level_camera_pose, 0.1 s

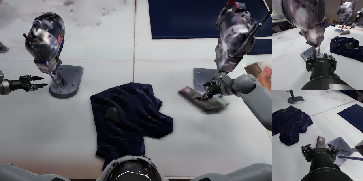R 383 965 544, -38 85 37, 57 -9 81, 98. L -493 910 573, 63 57 52, 64 0 -77, 49. Camera 1101, 2 87 49, 100 -2 0
R596741386462585537557491581098 L377728393563557552564500423049

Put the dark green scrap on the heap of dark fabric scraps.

R593745388466587536559489580102 L377728393563557552564500423048
